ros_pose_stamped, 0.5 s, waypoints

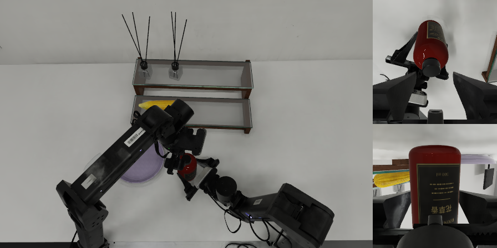R 264 8 66, 63 75 -19, -76 64 0, 69. L 268 9 171, -4 -30 -95, 97 -26 5, 57. Camera -10 -7 906, 47 1 -88, -1 -100 -2
right_pose: {position: {x: 0.2641, y: 0.0082, z: 0.0662}, orientation: {x: -0.325, y: 0.700, z: 0.269, w: 0.577}}
right_gripper: {position: 0.0695}
left_pose: {position: {x: 0.2683, y: 0.0088, z: 0.1710}, orientation: {x: 0.785, y: 0.600, z: -0.108, w: 0.112}}
left_gripper: {position: 0.0571}

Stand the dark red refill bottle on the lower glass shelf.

right_pose: {position: {x: 0.2648, y: 0.0078, z: 0.0662}, orientation: {x: -0.324, y: 0.700, z: 0.268, w: 0.577}}
right_gripper: {position: 0.0283}
left_pose: {position: {x: 0.2741, y: 0.0374, z: 0.1948}, orientation: {x: 0.697, y: 0.693, z: -0.103, w: 0.154}}
left_gripper: {position: 0.0572}
